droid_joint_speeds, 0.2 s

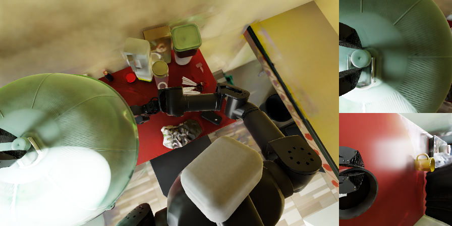R joints -57 -11 77 -88 -40 34 20, 409 254 89, 8 82 -57, 100 -7 4, 8. L joints -10 144 6 -91 52 25 -99, 354 420 547, 1 -3 -100, -95 -31 0, 37. Camera 207 68 958, 18 -8 -98, -40 -92 0

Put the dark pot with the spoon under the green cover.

[-0.26, 0.12, 0.29, 0.20, -0.21, -0.11, -0.14, 1.00, 0.00, 0.00, 0.00, 0.00, 0.00, 0.00, 0.00, 1.00]
